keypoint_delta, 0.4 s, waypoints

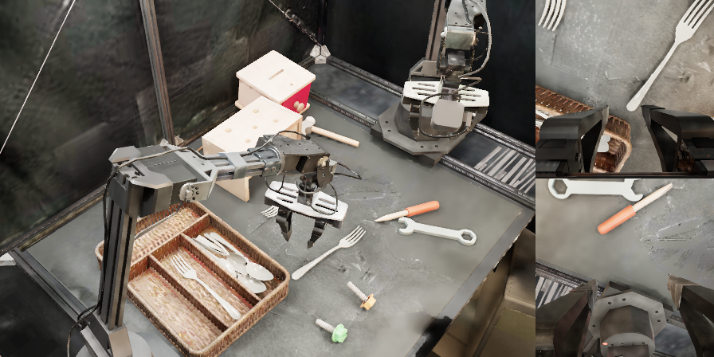R 325 693 844, 0 100 1, -98 0 20, 59. L 58 838 702, -5 100 2, 93 5 -36, 35. Camera 917, 0 69 72, 100 0 0

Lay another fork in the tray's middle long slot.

R500500500504500499495500501 L544500517506499484512502514
